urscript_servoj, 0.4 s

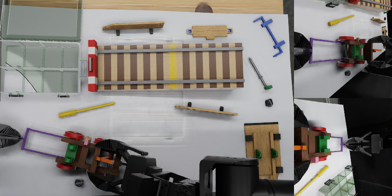R joints -36 -57 89 -142 -39 26 -11, 191 62 74, 21 83 -51, 97 -25 -1, 60. L joints -45 79 -90 -87 34 -40 -58, 244 264 31, -20 -82 -54, -97 24 0, 4. Camera 295 -1 699, 7 -10 -99, -1 -100 9
servoj([-0.6269, -0.9963, 1.5505, -2.4736, -0.6722, 0.4551, -0.1883]) # right
rq_move(93) # right
servoj([-0.7823, 1.3796, -1.5649, -1.5231, 0.5990, -0.6918, -1.0144]) # left
rq_move(244) # left

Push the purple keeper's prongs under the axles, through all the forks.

rq_move(202) # right
servoj([-0.7815, 1.3771, -1.5675, -1.5395, 0.5921, -0.6838, -1.0053]) # left
rq_move(255) # left
